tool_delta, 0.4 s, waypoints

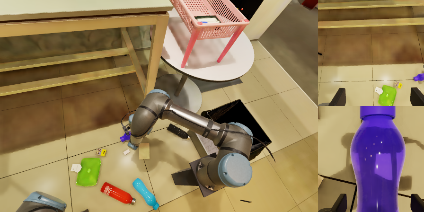R -28 1326 432, 0 100 1, -57 0 82, 87. L -523 341 109, -17 88 45, 94 1 33, 88. Camera 1394, 13 87 47, 99 -15 0

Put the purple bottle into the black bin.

R500500534500500500501
